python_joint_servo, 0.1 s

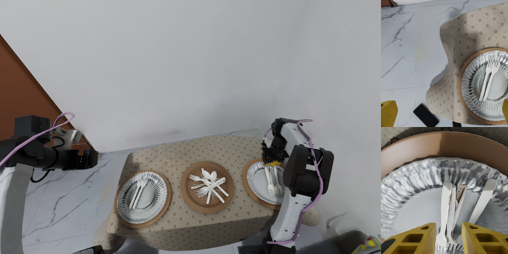R joints -18 121 100 -78 2 -16, 351 -432 76, -15 0 -99, -4 -100 0, 23. L joints 13 78 98 -83 5 10, 279 360 303, 47 2 -88, 2 -100 -1, 94. Camera -47 -26 795, 69 -2 -73, -5 -100 -2
right.servo_j([-0.315, 2.105, 1.749, -1.355, 0.042, -0.273])
right.gripper.move(0.023)
left.servo_j([0.225, 1.358, 1.710, -1.445, 0.088, 0.183])
left.gripper.move(0.094)

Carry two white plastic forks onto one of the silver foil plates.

right.servo_j([-0.310, 2.112, 1.757, -1.380, 0.037, -0.277])
right.gripper.move(0.022)
